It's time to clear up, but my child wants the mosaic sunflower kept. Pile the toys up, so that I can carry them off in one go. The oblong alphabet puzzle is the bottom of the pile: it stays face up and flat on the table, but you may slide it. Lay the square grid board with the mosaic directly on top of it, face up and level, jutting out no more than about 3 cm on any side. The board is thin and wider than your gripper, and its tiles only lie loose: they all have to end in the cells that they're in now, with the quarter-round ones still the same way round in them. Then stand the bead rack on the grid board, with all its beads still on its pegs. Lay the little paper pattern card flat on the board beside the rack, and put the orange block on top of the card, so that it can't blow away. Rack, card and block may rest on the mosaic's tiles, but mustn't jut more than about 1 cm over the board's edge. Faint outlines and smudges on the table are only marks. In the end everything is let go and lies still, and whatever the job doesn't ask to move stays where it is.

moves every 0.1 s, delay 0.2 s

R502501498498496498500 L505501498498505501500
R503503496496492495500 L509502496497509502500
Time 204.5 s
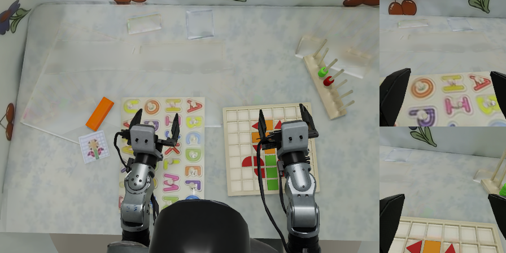C578 R532687295488528595599502512082e539681206 L463693294517528594599497483082e451684207

R508506492492482490494 L521504491493520505495
R511508489488474487494 L530504488490529507495
R515510486485469484491 L537506484487536509492
R516512484484469483494 L539509482486538509494
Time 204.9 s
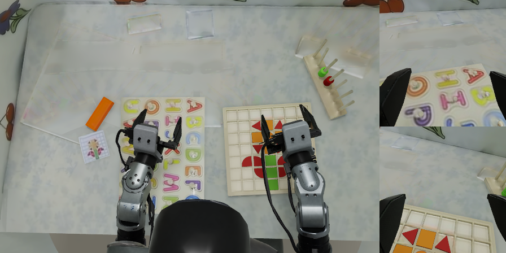C578 R533689293477536590596493528079e546679207 L466693293529534590595501469079e447683209

R518512484484469483492 L539511479485538509492
R519510485485468483494 L539512479484538509494
R519509485484468483492 L538514478483534515491
R519510484484467482494 L538515477484531521494
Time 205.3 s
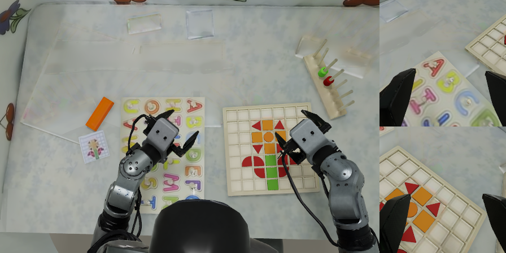C578 R538693286455560566573483566069e563669212 L480694287560550563570505429070e437680222

R520511484484468482492 L537517475485528527491
R523512484485468481494 L535519474485527531493
R523512484485468480492 L533521474485525533491
R525511485485468480494 L531521475486525533494
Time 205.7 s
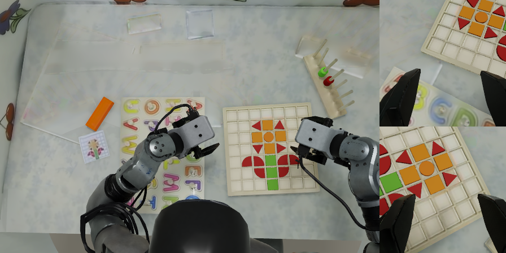C578 R542697280448580530535488593059e571658220 L495695281563572529535507407060e438673244

R520516489489478485495 L517526481489516525495
R516519493494488491500e500491512 L506528490493507515500
R510516498498497496500e501492506 L500522497496501506500
R507509503 L502511503
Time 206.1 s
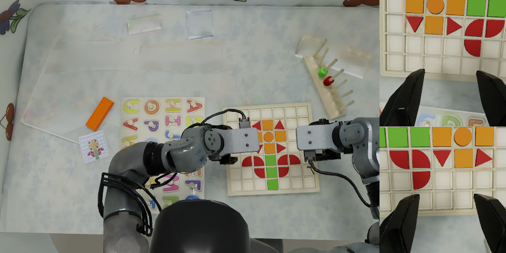C578 R548702275460592499499501600052e572653228 L505701273540592504505502400052e453663260

R502503505 L501503505
R503497507502502500500 L501499506
R503494508503502500500 L501497506
R504494508503503500500 L501496507
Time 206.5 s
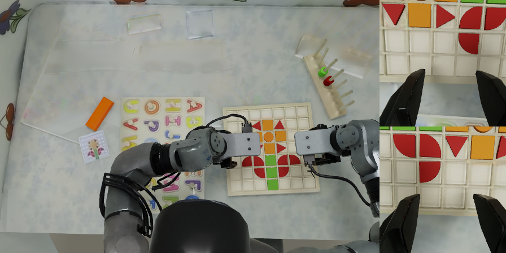C578 R549707273463593495495504600052e572652230 L505707271537593499503498400052e454664260

R504494508503503500500 L501496507e499494503
R504494508502503500500 L501496507
R504494507 L501497503
R503496505 L500499502
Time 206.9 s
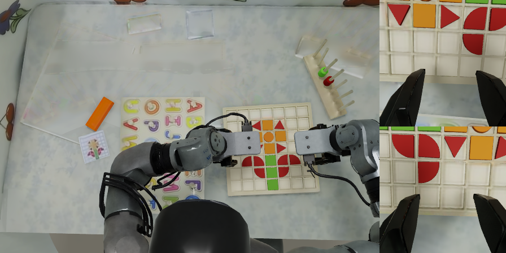C578 R549707273463593496496503600052e572652230 L505706272537593501504499400052e454663260

R500498502 L500498502
L500499502
L500499502
hold
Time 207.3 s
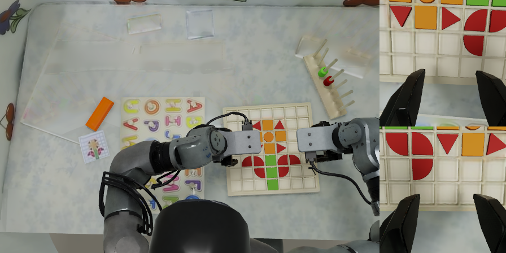C578 R550706275463593498498502600052e572652230 L505706272537593501504499400052e454663261

hold
hold
hold
Re503486504
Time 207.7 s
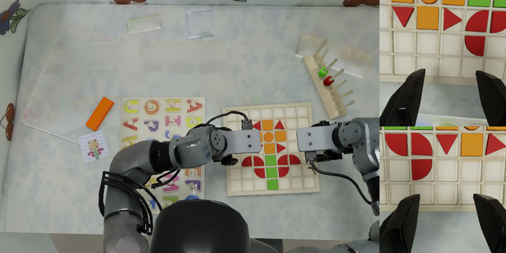C578 R550706275463593498498502600052e572651230 L505706273537593501505500400052e454662261

Re505472509
R499503496e503464513
R498507492497500502500e499465515
R503505493e496463518
R508502496499504500500e492461519
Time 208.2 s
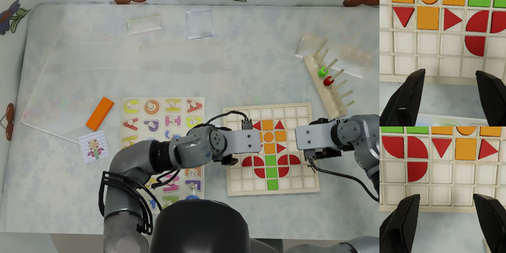C578 R548705276463593498495500600052e573644234 L505706273537593501505500400052e454662261

R511502497500506499500e493470514
R514501498500508499500
R512498502502507499500
R506492510504504500500
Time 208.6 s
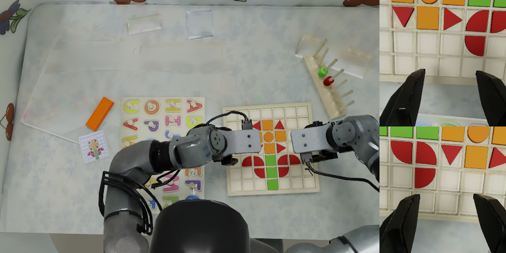C578 R547707273463593493492504600052e571635240 L505706273537593501505500400052e454662261

R502493510504502500500
R503495506
R503497502
R504499499
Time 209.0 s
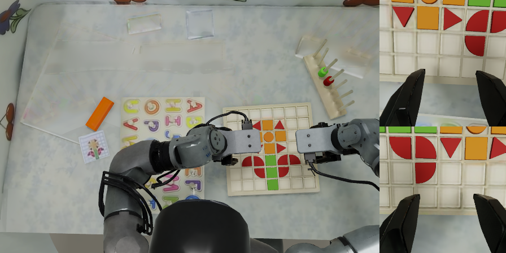C578 R549706274461592497497502600052e571633240 L505706273537593501505500400052e454662261

R503501498
R502501498
hold
hold
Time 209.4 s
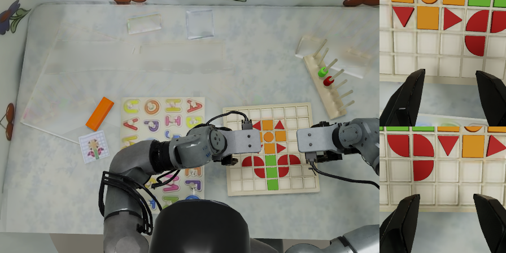C578 R550706274462593497497502600052e571632240 L505706273537593501505500400052e454662261

hold
R500503502 L500502500
R500506502 L501505500
R500505502 L501505500
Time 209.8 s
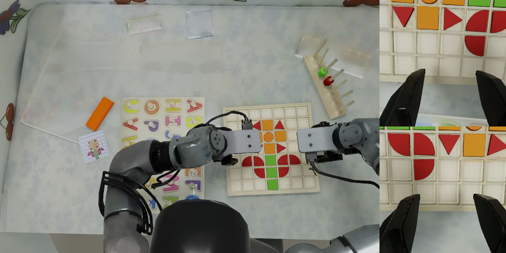C578 R550706274463593497497502600052e570632240 L505706273537593501505500400052e454662261

R501506501 L501507499
R501507501 L502507499
R501509501 L502508499
R501507501 L502506501
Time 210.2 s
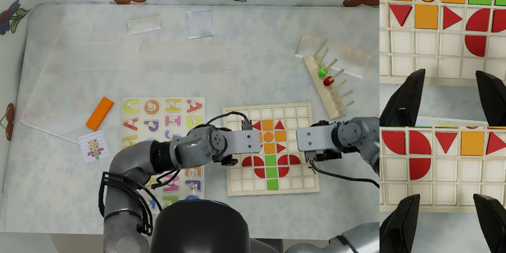C578 R550708275463593497497502600052e570633241 L505707272537593501505499400052e453663261

R501507500 L501506501e498497501
R501507499 L501507500e498497502
R501507499 L502506496
R501507499 L501507497
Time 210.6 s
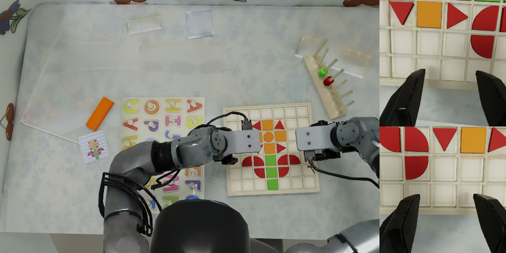C578 R550710276463593497497502600052e569635242 L505710273537593502505501400052e453663260

R501509499 L501507499
R500507499 L500507499
R501506499 L500506500
R501505498 L500504499
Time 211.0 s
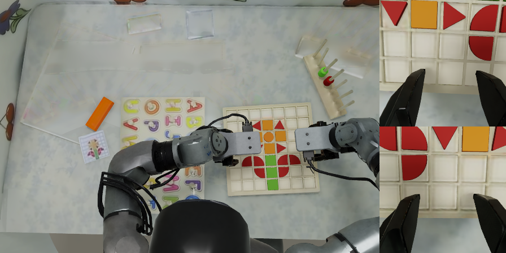C578 R550712276462593497497502600052e569637243 L506712273537593501505500400052e453663260

R501504498 L500503500
R501503498
R501502498
R501502498
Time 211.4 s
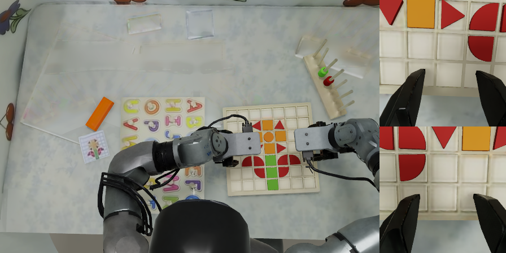C578 R550713276462593498497501600052e569638243 L506713272537593500504499400051e453663260

R501502498
R501502498
R501502498
R501502498
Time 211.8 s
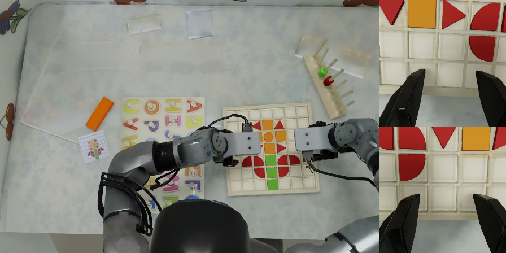C578 R550713276462593498497501600052e569638243 L506713272537593501504499400051e453663260

R501502498
R500501499
R500500499
R500501498500500499460 L500500499500501500460
R500501498500500499460 L500501499500500500460
R500501499500500499462 L500500498500501500463
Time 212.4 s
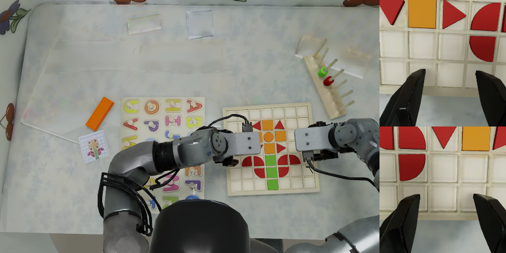C578 R550713276462592498497501600045e569638243 L506713273537593502505500400044e453663260

R501500501500500500469 L500500498500500500469
R501500501500500500469 L500500498500500500469
R500500501500500500469 L500500498500500500469
R500497501 L500496498
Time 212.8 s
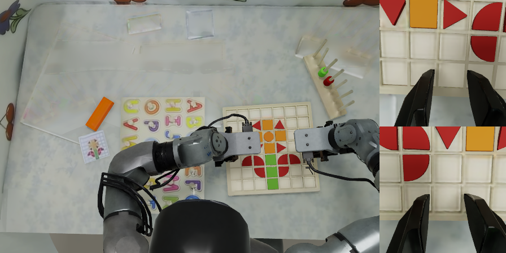C578 R550713275462593497497502600032e569637243 L506713273537593502505500400032e453663260

R501493501 L500492499
R500483501 L500483500
R502475502 L502474501
R501474501 L501474501
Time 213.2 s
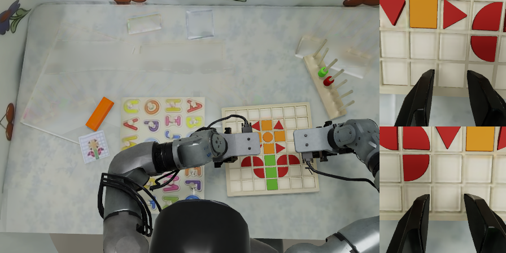C578 R549712275462592497496502600032e569637243 L505712273537593503505501400032e453663260

R501478500 L500477500e501484509
R501486501 L500485500e500487507
R502493502 L500492499
R502497502 L501497500
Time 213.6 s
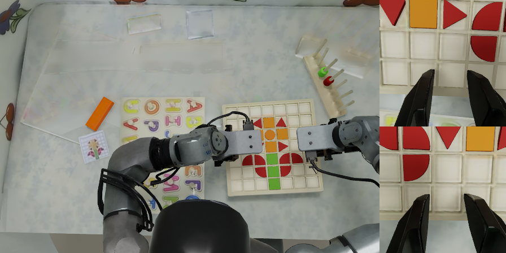C578 R549705275462593497497502600032e570632241 L505704273537593503504501400032e453660262

R502497503 L501497501
R502497503 L501497502
R502497503 L501497502
R502497503 L501498502
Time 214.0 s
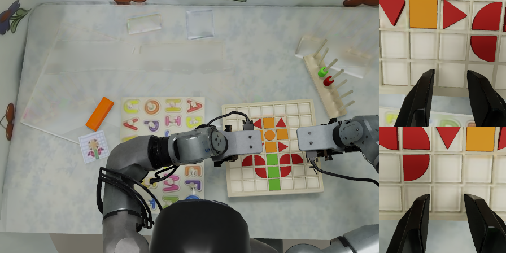C578 R549704275462592496496502600032e570631241 L505704272537593502505501400032e453659263

R502498502 L501498501
R501498502
R501499501
hold
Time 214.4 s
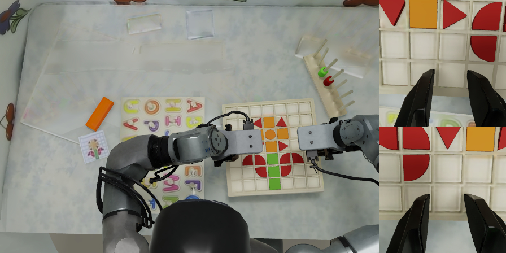C578 R549704275462593497496502600032e570631240 L506703273537593503504501400032e453658263

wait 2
R496500500 L496500500
R492500500 L492501500
R481500499 L480501499
R472501497 L471501498499501500490
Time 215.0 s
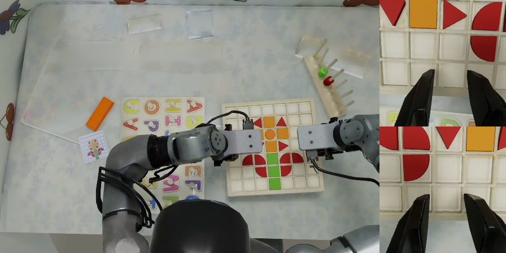C578 R549703275462593497496502600032e570631241 L505703273537593503504501400032e452658263

R463502495500501500490 L463501496e462484492
R460503493 L461502495
R466502494 L467502495
R466502494 L467503495
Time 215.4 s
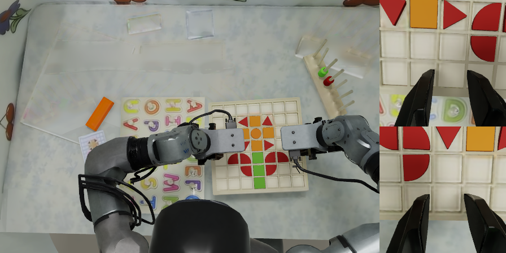C578 R539703275462593498497501600032e569630242 L495702273539592503504502400032e442655261

R463502495499501500490 L463503496500501501490
R466501496 L467502496
R467501496 L467503497
R464501495 L463503497
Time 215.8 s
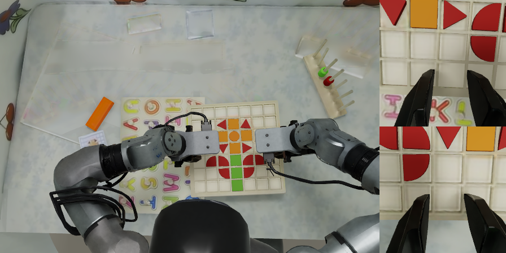C578 R526704274462593498497501600032e566631247 L482702272538592502504500400032e430649255

R467500497500502499490 L467502497500502500490
R467500496 L466502497
R464500496 L464503498
R468500497 L467502498
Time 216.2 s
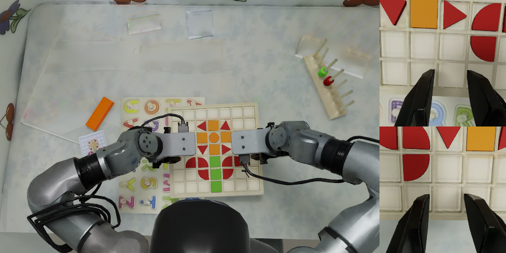C578 R514704273463593498498501600032e560632253 L470703272538592501503500400032e422644247

R468500498 L467502499500502500490
R464500498500502501490 L463502499
R466500498 L466502498
R466499498 L465501498
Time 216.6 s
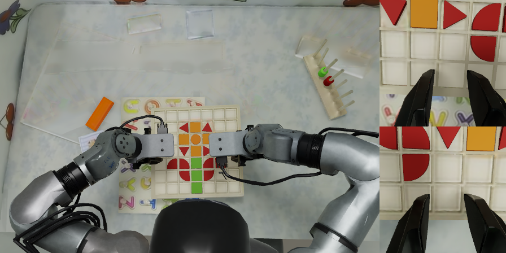C578 R503704272464593498499502600032e553635259 L459703271538592501502500400032e418639240

R465498498 L464501498501502501490
R466498498 L464501498
R479498499 L477502498
R483501498 L481505498
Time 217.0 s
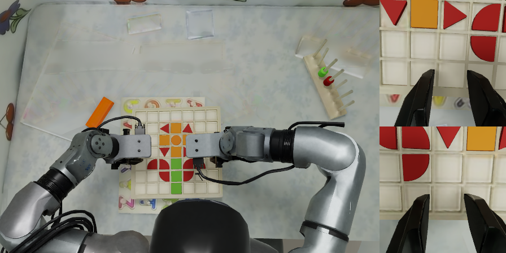C578 R491705272464593499500501600032e543638263 L447703271538592501502500400032e416636235

R482503497 L481507497
R481504498 L479508497
R486501498 L484505496
R491503498 L489507497
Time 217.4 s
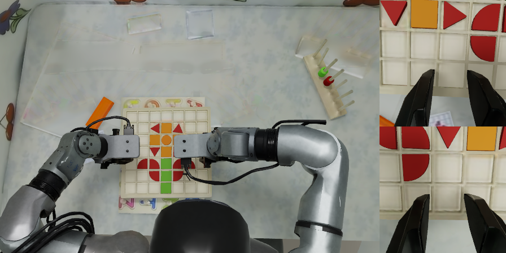C578 R485706272465594499501501600032e538639264 L441704272539592502501501400032e415636233

R494506497 L493510496
R495508497 L494512496
R496508498 L494512497
R496507499 L494512497
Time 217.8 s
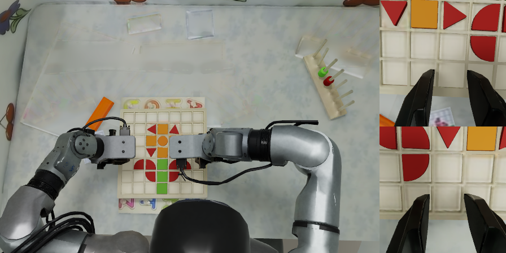C578 R483708272464593499501502600032e535641264 L439706271539592501500501400032e415636234

R495507499 L494512497
R495505498 L494509497
R495502498 L494506497
R496502498 L494506496
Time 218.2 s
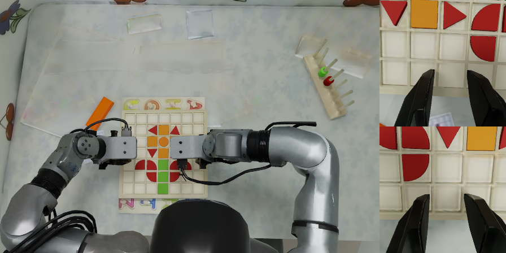C578 R483710272464593499502502600032e535642264 L439708271539592501500501400032e416638234

R496502498 L495505496
R496502498 L495505496
R496502498 L495505496
R496502497 L495505496
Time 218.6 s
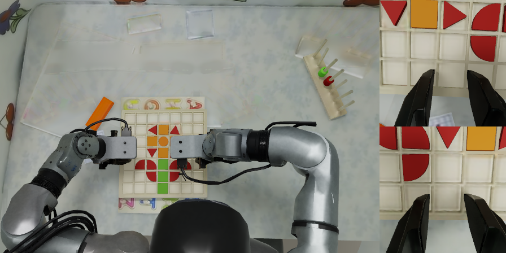C578 R483710272464593498502502600032e535642264 L439709272539592501500501400032e416638235

R496502497 L495503496
R496502498 L496502497
R497502497 L496501498
R497502497 L497501498
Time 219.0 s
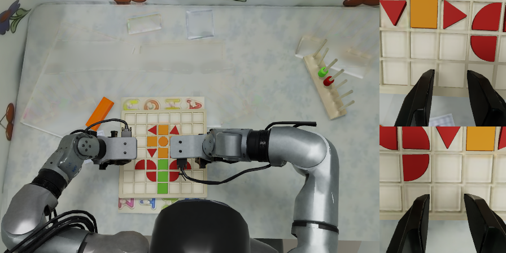C578 R483710272464593498501502600032e535642264 L439710271539592502500502400032e416638234

R497502497 L497501498
R497502497 L498501498
R497502497 L498500498
R497502497500499500514 L498501498499500500514
R497503497500499500514 L498501498499500500514
R498503497500499500512 L498500498499500500512
R498503499 L501500498
R498503499 L502501498
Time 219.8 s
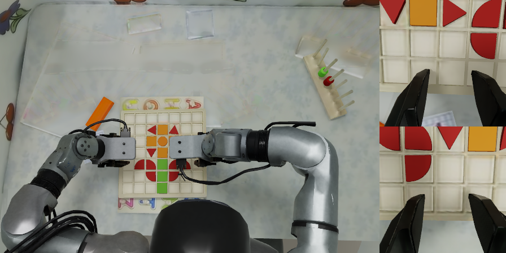C578 R483710271463593498501503600043e535643264 L438710272538592502499502400043e416638234

R499503498 L502500499
R499503498
R498496498 L501494500
R498490498 L501488500
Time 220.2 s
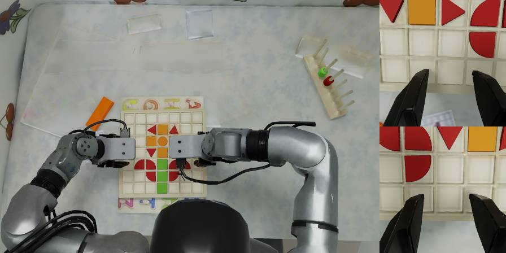C578 R482710272463593498501503600044e535642264 L438710271538592501499502400044e416638234

R502475498500501501500 L502475501500498499500
R502461497499501504500 L504464505502497498500
R525462505499509506500 L501469509502484498507
R546469513500516507500 L496479509502471499507
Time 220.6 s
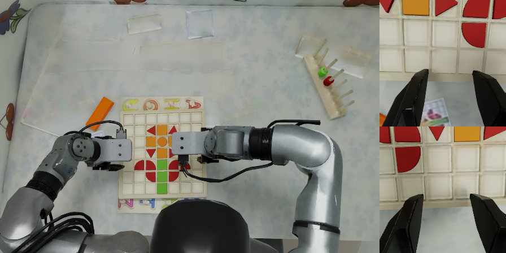C578 R486705274466594502505500600045e538639263 L435706269535594499502498400045e415635232

R558475517500520508496 L493488509501462500510
R555476516500519509500 L491490510501459501507
R557477520501520510494 L489492510500459501509
R556477522502520510500 L487493509500459501506
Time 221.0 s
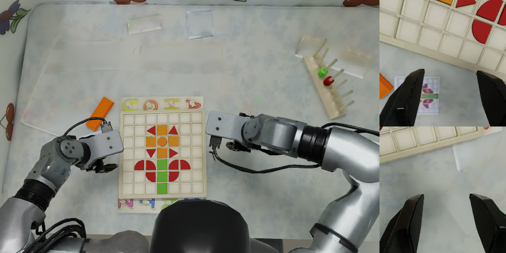C578 R507695282464592513530498595043e555631257 L431700269531595509536497407055e415629228

R558477526503525509495 L487493508500459501509
R561476530503531507500 L487493508501459502507
R561477530502535508495 L487494509500459502510
R563477530502538508500 L486495509500458502507
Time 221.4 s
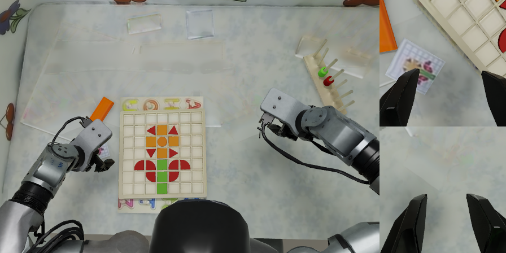C578 R532687289464589527560500580037e568626243 L426699270519596519576498435065e416628227

R564478530502539508495 L485498511501458501508
R566477531502540508500 L487501511502458499505
R552484528502532506500 L484505514502466496506
R528491518502518504500 L489504512502480496500
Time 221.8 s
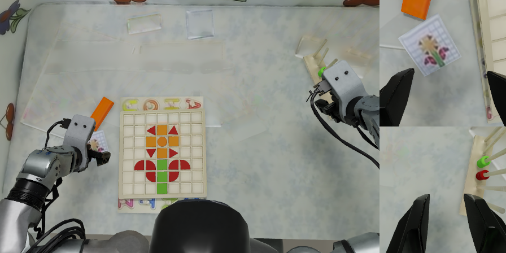C578 R557680299476587544590503543032e570624238 L421699271503597523598502479075e415628228

R506497509501505503500 L494500511503492498500
R497498504 L499497508504497499500
R495499504 L502497508503499499500
R495499504 L502496508503499499500
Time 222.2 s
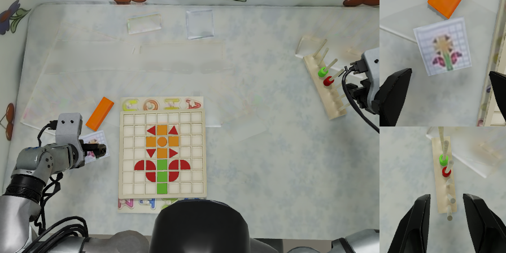C578 R568677303483586549597506522031e569624240 L417701273500597522600499502080e415630230

R495499504 L502496509503499499500
R496499503 L502496508503500499500
R497499502 L501497506
R498499501 L501498503
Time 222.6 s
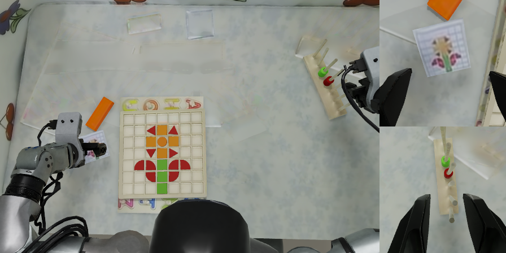C578 R567677304482585549597507523031e569624241 L417700274501597523600498503080e415630230

hold
hold
hold
hold
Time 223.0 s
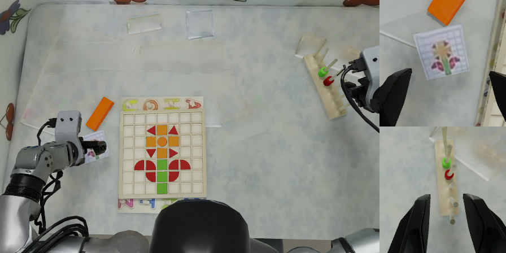C578 R567677304482585550597507523031e569625241 L417700275501597525600498503080e415630230

R500505505501501500500
R501510509500502500500
R504516514500504500500
R508519516500506500500
R508521515500505499500
R506520513500503499500
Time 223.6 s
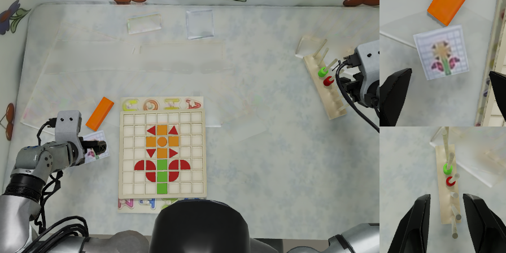C578 R565681308481584550597508522031e567627244 L417700275501597525600498503080e415630230

R506518510
R506518509
R505517508
R506517508500502498500
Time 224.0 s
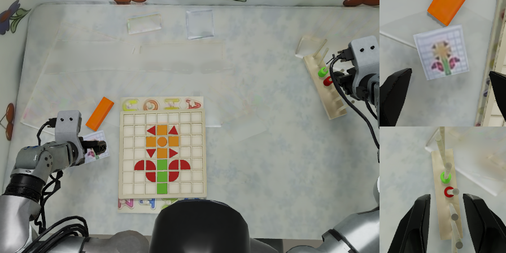C578 R565687313482584551598509520031e564632250 L417700275501597525600498503080e415630230

R505514505
R508510503
R508506501
R507504499
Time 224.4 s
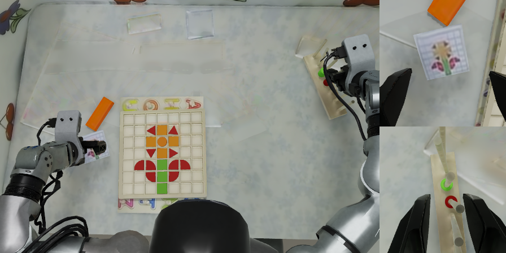C578 R564692317481584552598509520031e560636253 L417700275501597525600498503080e415630230

R507503497498501498470
R506503497498501498470
R507503497499501498484
R505502498499501498494
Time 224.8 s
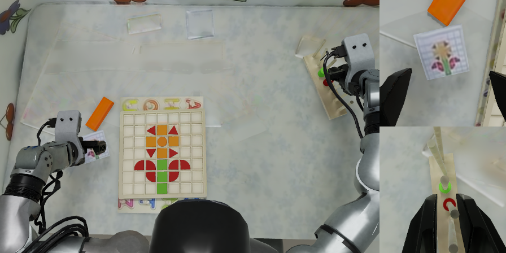C578 R564693317482584552598509519012e559637254 L417700275501597525600498503080e415630230

R504501499500500499494
R503501499499501499494
R502497499
R502493499
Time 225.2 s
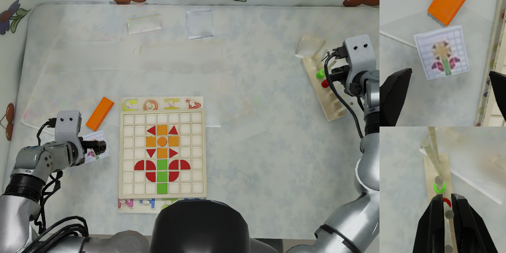C578 R565693317482584551598509519007e559637254 L417700275501597525600498503080e415630230

R500484499
R499475501
R498475500
R499480499
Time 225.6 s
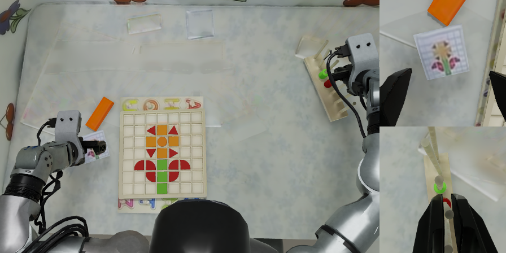C578 R566690316484585551598508518007e559635254 L417700275501597525600498503080e415630230

R499489499
R498495500
R498498501
R498497502
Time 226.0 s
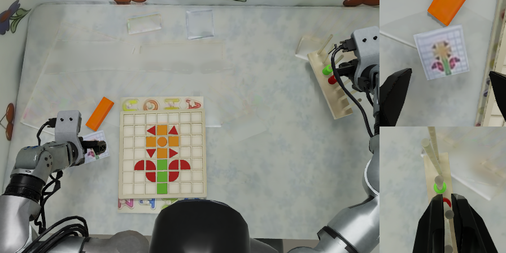C578 R566684316484585551598508518007e560631253 L417700275501597525600498503080e415630230

R499497502
R499497502
R499498501
hold
